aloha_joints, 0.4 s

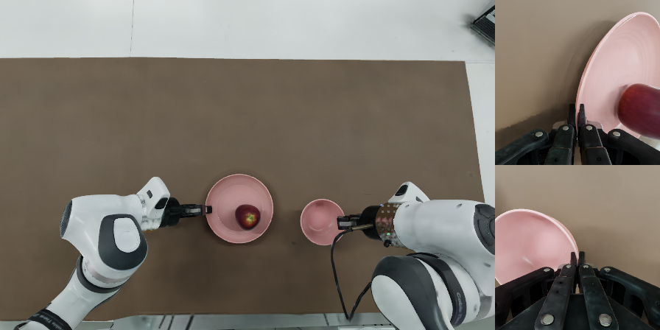R joints 14 -13 -1 -144 16 132 -1, 425 -261 92, -2 21 -98, 7 -97 -21, 4. L joints -24 5 -4 -139 -72 141 31, 450 108 28, 3 -66 -75, 6 -75 66, 4. Camera 469 5 759, 15 -2 -99, 0 -100 2
[-0.417, 0.082, -0.066, -2.419, -1.250, 2.465, 0.548, 0.05, 0.240, -0.226, -0.025, -2.514, 0.275, 2.306, -0.016, 0.04]

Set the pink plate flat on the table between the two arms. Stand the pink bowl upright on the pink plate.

[-0.417, 0.106, -0.070, -2.400, -1.272, 2.479, 0.576, 0.25, 0.242, -0.226, -0.028, -2.513, 0.276, 2.306, -0.016, 0.00]
